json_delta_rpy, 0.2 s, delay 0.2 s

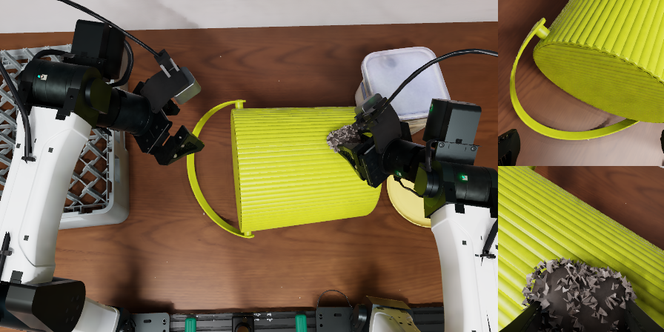R 318 -204 252, 54 50 -67, 63 -78 -8, 44. L 337 86 290, 11 -61 -79, -84 -48 25, 91. Camera 66 -15 885, 32 -1 -95, -3 -100 0

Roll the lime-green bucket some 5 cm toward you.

{"right": {"position": {"x": 2.1, "y": -29.0, "z": -2.2}, "rotation": {"roll": 0.3, "pitch": -0.1, "yaw": -2.2}, "grip": 0.41}}
